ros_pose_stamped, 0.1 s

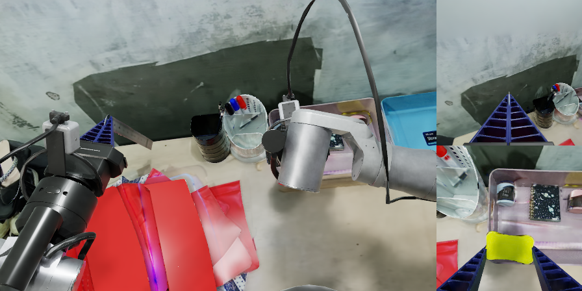R 472 -186 130, 48 -9 -87, -17 -99 1, 66. L 520 149 396, 91 -36 -21, -40 -90 -19, 2. Camera 134 -53 864, 50 4 -87, -24 -95 -19
right_pose: {position: {x: 0.4722, y: -0.1857, z: 0.1295}, orientation: {x: 0.964, y: -0.082, z: 0.252, w: 0.026}}
right_gripper: {position: 0.0665}
left_pose: {position: {x: 0.5200, y: 0.1485, z: 0.3955}, orientation: {x: 0.745, y: -0.220, z: 0.627, w: 0.058}}
left_gripper: {position: 0.0019}

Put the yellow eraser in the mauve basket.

right_pose: {position: {x: 0.4682, y: -0.2283, z: 0.1105}, orientation: {x: 0.968, y: -0.090, z: 0.234, w: 0.024}}
right_gripper: {position: 0.0541}
left_gripper: {position: 0.0000}
